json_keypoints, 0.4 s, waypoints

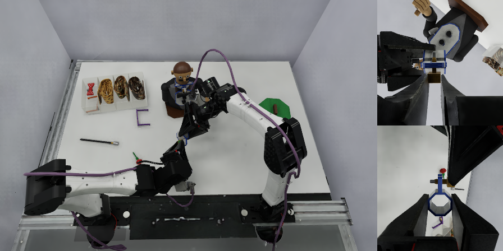R 259 3 159, -15 75 -64, -11 63 77, 36. L 211 19 162, 77 -40 -49, 1 78 -63, 16. Camera -170 17 962, 50 -3 -87, -2 -100 3
{"right": {"points": [276.8, -87.3, 236.6, 261.8, -14.9, 138.0, 255.9, 20.5, 180.6]}, "left": {"points": [118.2, 67.2, 220.4, 211.3, 32.7, 150.7, 211.0, 5.0, 173.2]}}

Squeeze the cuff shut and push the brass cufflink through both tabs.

{"right": {"points": [277.3, -87.1, 236.2, 260.5, -3.2, 151.4, 258.2, 9.4, 166.7]}, "left": {"points": [117.5, 61.3, 213.5, 210.6, 20.5, 149.0, 210.3, 4.9, 161.6]}}
